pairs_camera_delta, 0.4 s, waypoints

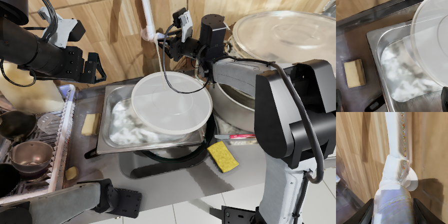R -19 -254 521, -84 -42 35, 54 -70 46, 37. L -215 -95 382, 14 6 99, 98 10 -14, 98. Camera 716, -9 -51 -86

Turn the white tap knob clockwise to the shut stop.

R: position x=+2 y=+0 z=+1 rotation rx=-43.9 ry=-21.8 rz=+18.6 grip=-6
